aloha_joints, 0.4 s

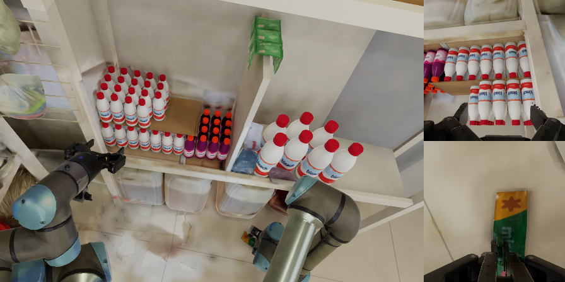R joints 77 -10 119 -199 -90 98, 406 -334 24, 0 1 -100, 94 -34 0, 9. L joints -61 -33 -151 -31 66 17, 373 310 728, 84 1 -54, -1 100 0, 87. Camera 18 2 1469, 54 2 -84, 25 -96 13
[-1.065, -0.584, -2.643, -0.549, 1.151, 0.296, 1.00, 1.349, -0.176, 2.075, -3.465, -1.576, 1.706, 0.11]

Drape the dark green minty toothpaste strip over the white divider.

[-1.065, -0.584, -2.643, -0.549, 1.151, 0.296, 1.00, 1.349, -0.322, 2.183, -3.428, -1.575, 1.704, 0.00]
